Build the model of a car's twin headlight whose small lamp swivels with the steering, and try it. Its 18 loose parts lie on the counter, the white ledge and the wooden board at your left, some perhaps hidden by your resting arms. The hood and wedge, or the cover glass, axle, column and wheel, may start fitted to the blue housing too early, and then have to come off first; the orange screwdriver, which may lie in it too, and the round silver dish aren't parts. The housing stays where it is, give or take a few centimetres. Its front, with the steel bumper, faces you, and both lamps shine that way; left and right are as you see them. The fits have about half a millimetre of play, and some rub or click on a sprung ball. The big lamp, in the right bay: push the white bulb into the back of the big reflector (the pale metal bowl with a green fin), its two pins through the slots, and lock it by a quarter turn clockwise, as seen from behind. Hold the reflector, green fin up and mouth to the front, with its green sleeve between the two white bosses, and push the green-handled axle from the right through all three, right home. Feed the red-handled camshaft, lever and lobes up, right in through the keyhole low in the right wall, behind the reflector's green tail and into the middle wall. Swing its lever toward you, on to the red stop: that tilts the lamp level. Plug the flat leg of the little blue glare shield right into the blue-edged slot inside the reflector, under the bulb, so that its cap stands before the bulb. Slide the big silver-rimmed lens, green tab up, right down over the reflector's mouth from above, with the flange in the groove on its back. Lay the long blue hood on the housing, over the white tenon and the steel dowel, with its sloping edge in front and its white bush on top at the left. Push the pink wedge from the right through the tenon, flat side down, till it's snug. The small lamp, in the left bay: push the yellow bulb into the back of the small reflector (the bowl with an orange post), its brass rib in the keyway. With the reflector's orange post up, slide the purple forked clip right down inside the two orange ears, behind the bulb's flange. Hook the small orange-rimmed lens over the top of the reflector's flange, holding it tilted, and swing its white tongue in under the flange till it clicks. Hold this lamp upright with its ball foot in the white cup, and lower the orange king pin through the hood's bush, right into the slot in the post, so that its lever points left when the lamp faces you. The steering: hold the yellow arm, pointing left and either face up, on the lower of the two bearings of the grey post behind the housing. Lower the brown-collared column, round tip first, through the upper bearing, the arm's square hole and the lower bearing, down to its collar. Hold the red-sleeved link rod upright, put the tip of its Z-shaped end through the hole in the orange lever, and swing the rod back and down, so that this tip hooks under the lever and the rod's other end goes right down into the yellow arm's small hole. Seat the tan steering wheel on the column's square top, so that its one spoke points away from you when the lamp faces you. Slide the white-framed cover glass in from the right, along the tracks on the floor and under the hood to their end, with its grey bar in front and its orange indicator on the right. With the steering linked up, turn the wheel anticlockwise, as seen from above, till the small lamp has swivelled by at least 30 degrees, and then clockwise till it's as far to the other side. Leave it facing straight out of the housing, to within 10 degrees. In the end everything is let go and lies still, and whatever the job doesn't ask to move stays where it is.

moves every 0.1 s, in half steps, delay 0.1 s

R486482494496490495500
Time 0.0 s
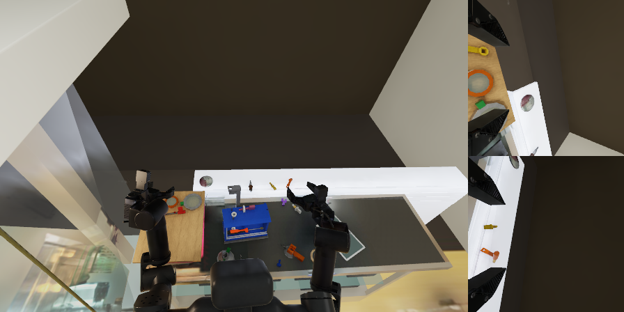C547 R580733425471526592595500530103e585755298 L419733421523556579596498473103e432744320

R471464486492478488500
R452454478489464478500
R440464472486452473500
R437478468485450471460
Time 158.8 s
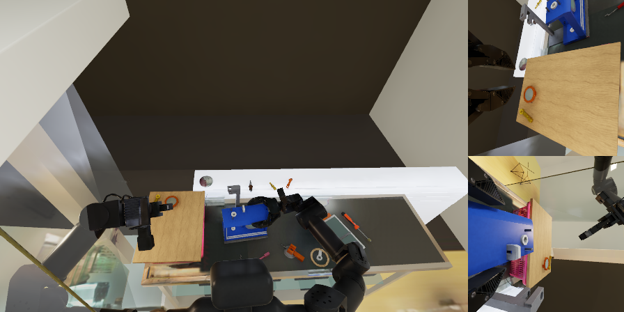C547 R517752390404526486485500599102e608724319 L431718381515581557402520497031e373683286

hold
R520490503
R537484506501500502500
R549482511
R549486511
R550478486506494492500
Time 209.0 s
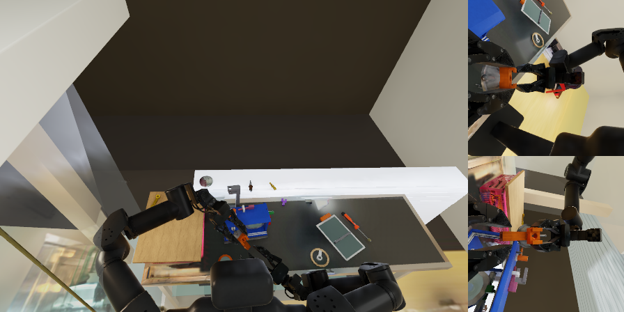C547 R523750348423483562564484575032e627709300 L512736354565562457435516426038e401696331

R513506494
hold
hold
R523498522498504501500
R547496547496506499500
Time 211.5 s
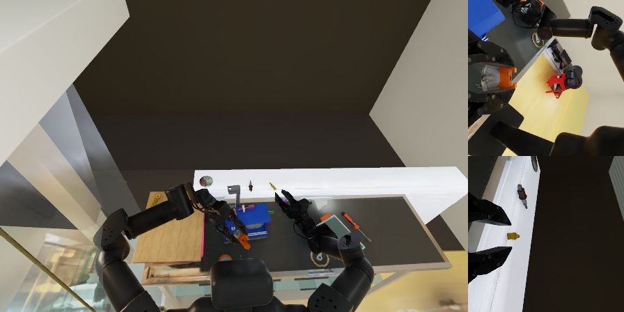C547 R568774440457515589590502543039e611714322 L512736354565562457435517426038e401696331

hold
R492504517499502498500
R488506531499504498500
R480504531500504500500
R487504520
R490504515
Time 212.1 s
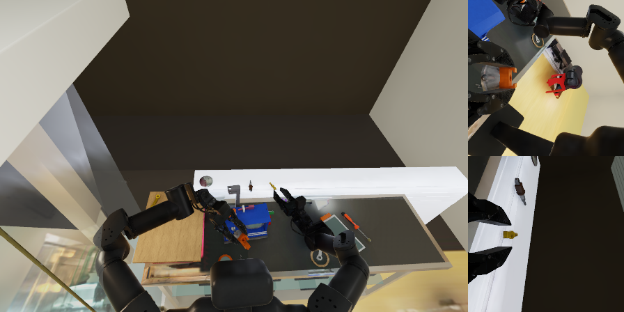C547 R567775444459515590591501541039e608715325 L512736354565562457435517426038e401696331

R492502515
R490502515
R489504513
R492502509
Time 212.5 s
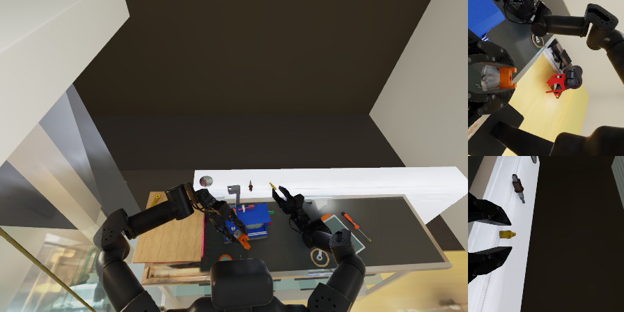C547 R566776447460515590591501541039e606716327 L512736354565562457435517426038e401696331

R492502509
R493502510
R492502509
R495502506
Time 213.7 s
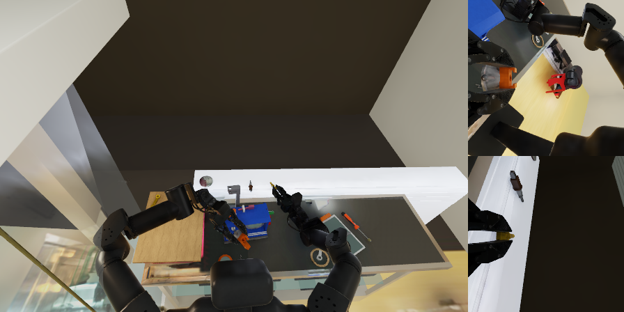C547 R564776450460515590591501540015e603717328 L512736354565562457435517426038e400696330

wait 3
R500478500 L504490520513494494490
R500456500 L507480538525490486490
R505438503 L507466560540484480490
R505436503 L507460573547480476490
R496442478501498502490 L505458574549482473490
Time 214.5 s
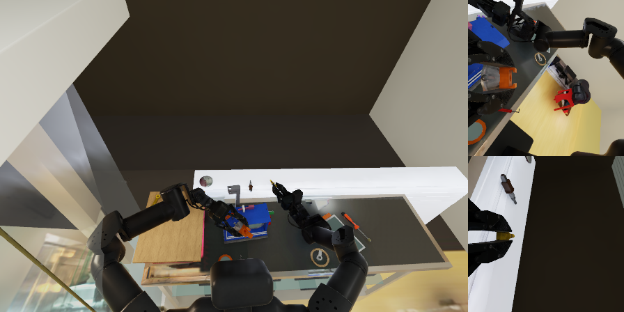C547 R563769450460516590591501541015e608711327 L515731363575562477444540427038e397695328

R489446453501494504490 L504460572549482473490
R481436426502492506490 L506462571549480473490
R477422413502490506490 L506460571549480473490e483530478
R472410410504488507490 L506462571547480474490e491534484
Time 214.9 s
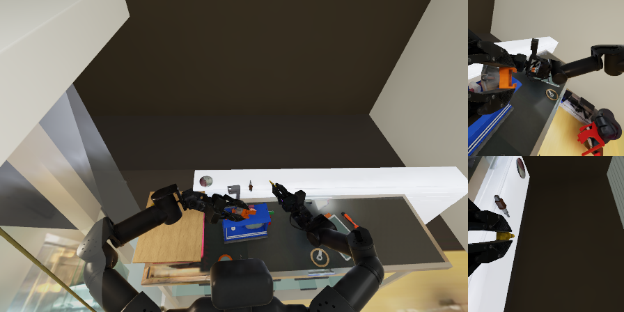C547 R559758438454515588589503546015e617703320 L517722379587548510465575444038e392697323

R473404414506488507490 L508464571547480474490
R472402417506488505490 L507466569547482474490
R473398420507488504490 L509462566547482474490
R469392428511486503490 L508464573547480474490
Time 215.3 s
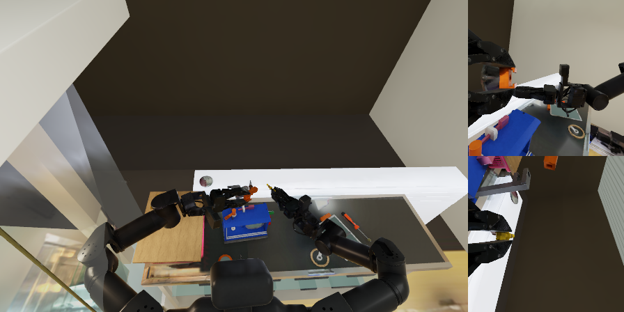C547 R553740420446511583584504554015e628694305 L519712394591522535488595472038e392703321

R466390433513486502490 L508464573547480474490
R462382442518484499490 L508466573547480474490
R458380450522480496490 L510466572547480474490e548554523
R453380476528478490490 L509474560539484478490e550550523
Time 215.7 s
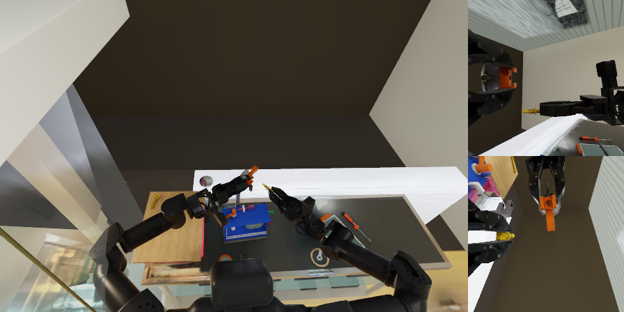C547 R545719406436504576576498564015e633691293 L520702409586488550508599510038e397709324

R449384496535476484490 L508482548530488481490
R453414511534480480490 L504494528514492490490
R465444523530484481490 L501502512
R482472516516492489490
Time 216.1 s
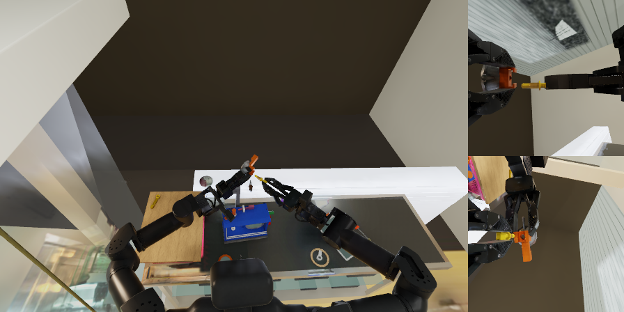C547 R535701405424497565563474573015e632688295 L522699417580471552517595527038e404716328

R498488509e499506504
R502496501e501510496
hold
hold
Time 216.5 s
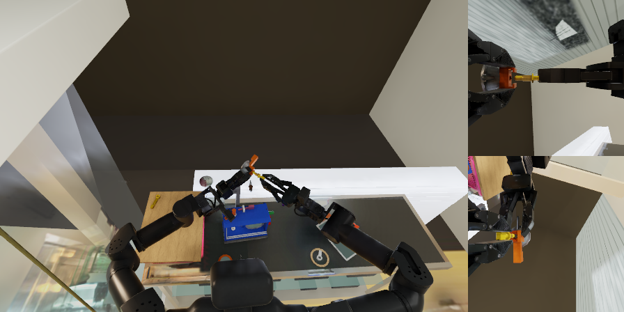C547 R533698407423497563561469573015e631688298 L522699417580470553517595527038e404716328

hold
hold
hold
hold
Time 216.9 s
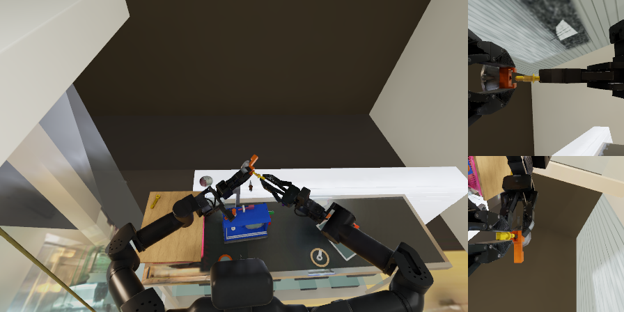C547 R533698407423497563561469573015e631688298 L521699417580470553517595527038e404716328

hold
R501500502
R502500501501502498490
R501500504
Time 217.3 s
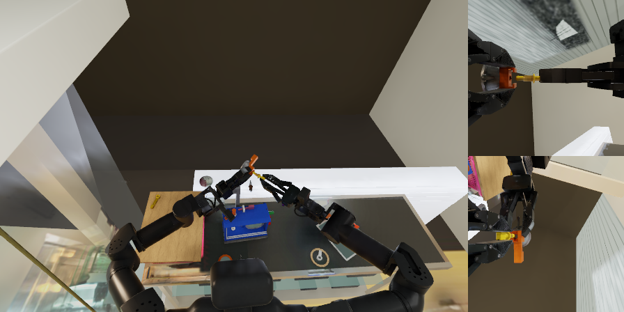C547 R533698407423497564561468573014e631688298 L521699417580470553517595527038e404716328

R499498504
R497498505
R497498505
R494498508
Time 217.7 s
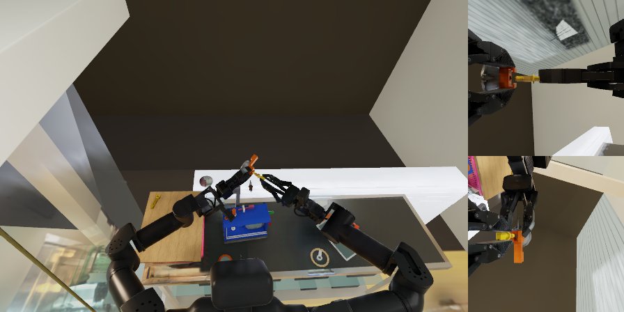C547 R533698407423497564561468572014e631688298 L521699417580470553517595527038e404716328

R491498513
R493498510
R496500507
R498500507
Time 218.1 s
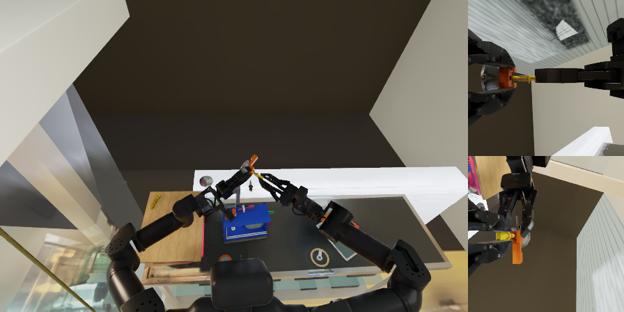C547 R531698408423497564561468572014e631688300 L521699417580470553517595527038e404716328

R498500507
R500500506
R500500506
R498500507
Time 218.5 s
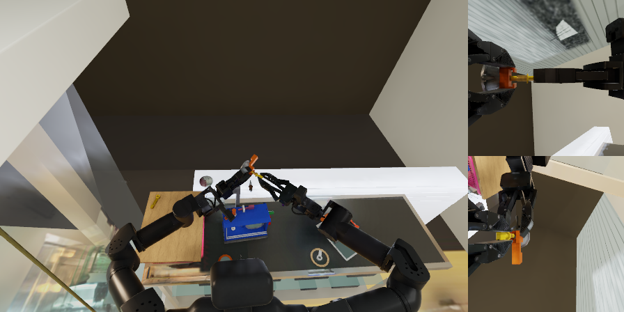C547 R531698409423497564561468572015e630688300 L521699417580470553517595527038e404716328

R495500510
R491500511
R491500511
R494500508
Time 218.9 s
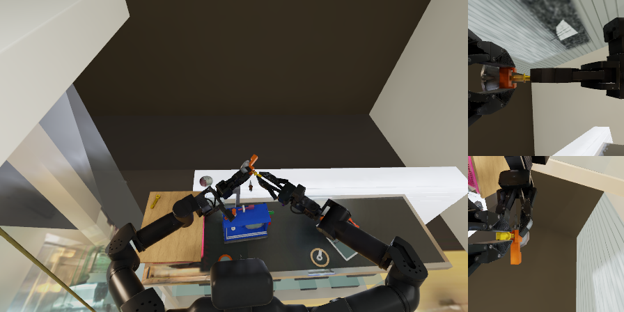C547 R529698410423497564561468572015e630688302 L521699417580470553517595527038e404716328

R497502505
R499502504
R497502505
R497502505
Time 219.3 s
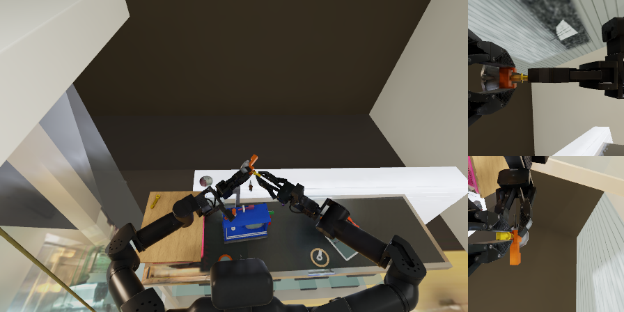C547 R529698411423497564561468572015e629688303 L521699417580470553517595527038e404716328

R497502505
R497502505
R497502505
R494502508
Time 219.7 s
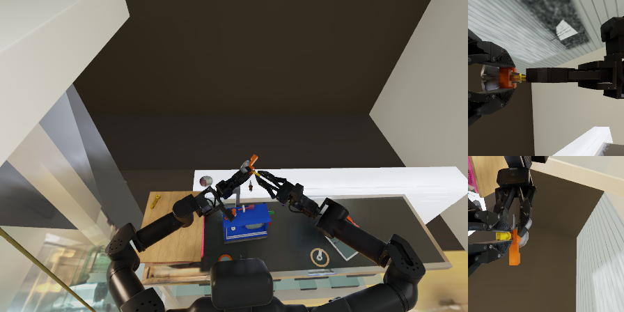C547 R528698411423497564561468572015e629687304 L521699417580470553517595527038e404716328

R491500511
R492502509
R495502506
R495502504
